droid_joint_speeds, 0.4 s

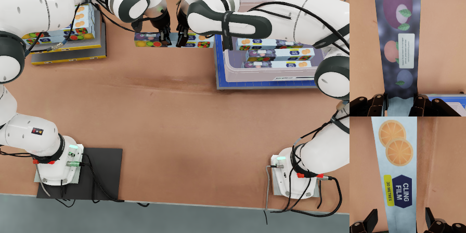R joints 26 20 24 -96 2 127 136, 448 16 283, -1 25 -97, -100 -2 0, 78. L joints -9 13 -38 -110 -2 130 -134, 446 54 274, 0 -25 -97, 100 2 0, 37. Camera -196 -1 1142, 33 1 -94, 5 -100 0

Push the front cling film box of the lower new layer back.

[0.00, 0.00, 0.00, 0.00, 0.00, 0.00, 0.00, 0.13, 0.00, 0.00, 0.00, 0.00, 0.00, 0.00, 0.00, 1.00]
